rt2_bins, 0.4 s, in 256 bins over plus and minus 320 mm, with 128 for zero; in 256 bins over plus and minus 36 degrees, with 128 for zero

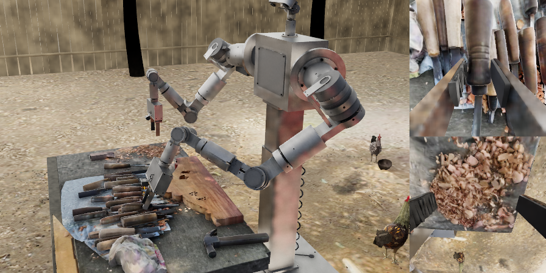R 424 -530 119, 1 2 -100, 2 -100 -2, 96. L 653 219 100, 46 -2 -89, -5 -100 -1, 27. Camera 946 1674 908, -32 -88 -34, -94 34 0

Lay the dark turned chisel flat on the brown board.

0 128 128 128 128 128 128 0 113 117 140 129 141 131 255
